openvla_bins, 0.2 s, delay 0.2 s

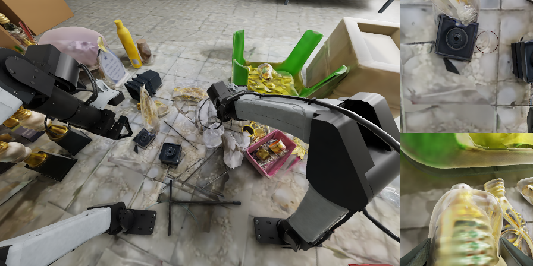R 185 -99 575, 55 -18 82, 84 15 -53, 52. L -268 -14 411, 11 28 95, 95 25 -18, 97. Camera 541, -2 -50 -87

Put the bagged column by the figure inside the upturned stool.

128 128 128 128 128 128 121 128 128 128 128 128 128 255
